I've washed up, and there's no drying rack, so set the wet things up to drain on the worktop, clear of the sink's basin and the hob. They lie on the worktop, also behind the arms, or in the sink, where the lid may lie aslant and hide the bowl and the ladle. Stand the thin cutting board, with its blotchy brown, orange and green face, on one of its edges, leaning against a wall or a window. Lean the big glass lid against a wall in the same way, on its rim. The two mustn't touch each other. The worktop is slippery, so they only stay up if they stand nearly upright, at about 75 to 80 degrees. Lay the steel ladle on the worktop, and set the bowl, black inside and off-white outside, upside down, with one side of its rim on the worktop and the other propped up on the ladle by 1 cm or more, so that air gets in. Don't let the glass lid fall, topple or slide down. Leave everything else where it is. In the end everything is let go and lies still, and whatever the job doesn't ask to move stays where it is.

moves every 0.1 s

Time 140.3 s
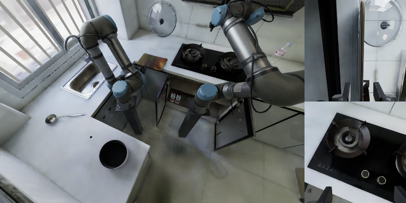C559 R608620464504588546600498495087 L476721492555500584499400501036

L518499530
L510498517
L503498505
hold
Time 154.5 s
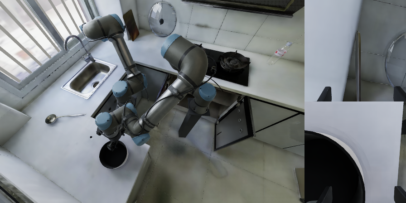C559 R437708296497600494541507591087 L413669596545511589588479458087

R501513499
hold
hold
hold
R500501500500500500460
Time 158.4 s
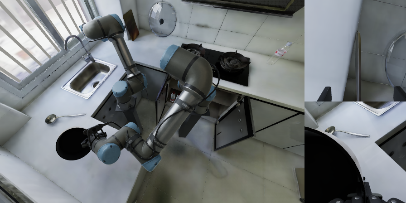C559 R402672297433560544573541555005 L413669596545511589588479458087

R485464494497514527495
R490471494497510521495
R495482495498506513495
R498493498499503506495
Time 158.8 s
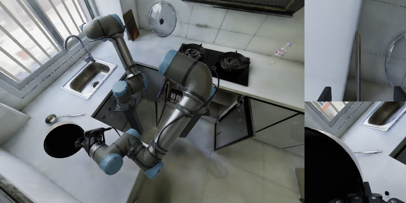C559 R399662295426545550567559545005 L413669596545511589588479458087

hold
hold
hold
hold
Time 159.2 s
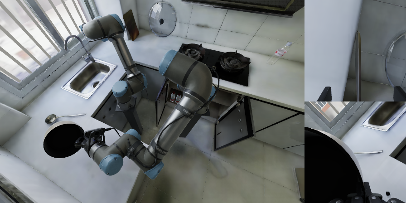C559 R398662295426544551566560544005 L413669596545511589588479458087

hold
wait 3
L498494499
L492478494503501499500
L484453485507503498500
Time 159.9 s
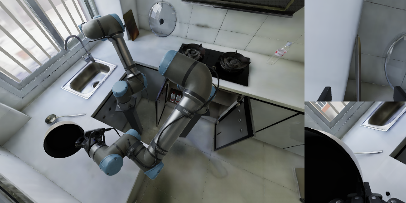C559 R398662295426544551566560544005 L411665595545509589588479457087

L478429473511505497500
L474412459512507497500
L474402445512509499500
L476399430511511502500
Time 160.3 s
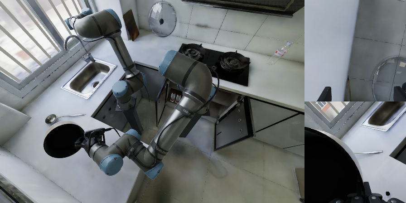C559 R398662295426544551566560544005 L403638582552496585584483448087

L481403417509512506500
L486413406505512510500
L492428399500511515500
L496447397494508519500
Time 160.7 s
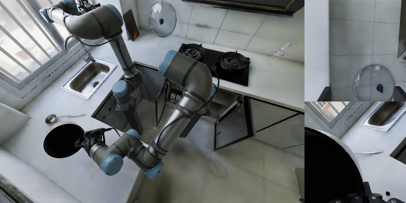C559 R398662295426544551566560544005 L397605549565497576576496435087

L497466398489504523500
L495483402484498525500
L491496408480493526500
L486506414478487525500
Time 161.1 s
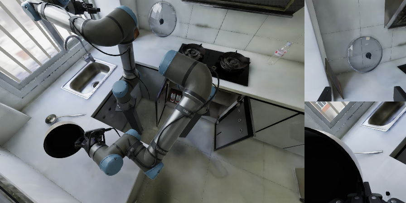C559 R398662295426544551566560544005 L395596513561530573575508434087

L481511421477482524500
L477512428479479523500
L475511435481477520500
L476508443484477517500
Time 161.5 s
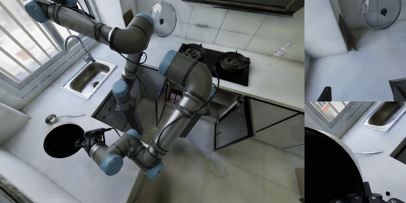C559 R398662295426544551566560544005 L386600483524566571587517454087

L479505453487479514500
L485502465490484511500
L490501478494490506500
L496501490498495502500
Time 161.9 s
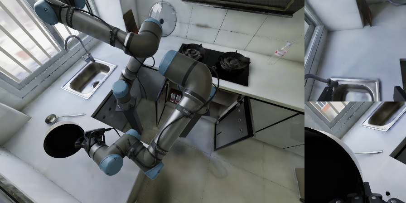C559 R398662295426544551566560544005 L382600472503575566592524468087

L498501497
hold
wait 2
L495502498499499500500
L485506489498494500500
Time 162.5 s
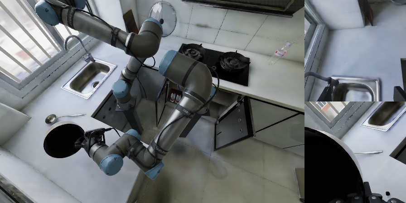C559 R398662295426544551566560544005 L380601470501576565593524471087

L469513476496486501500
L453520459494478501500
L442525443493471501500
L435528426492464500500
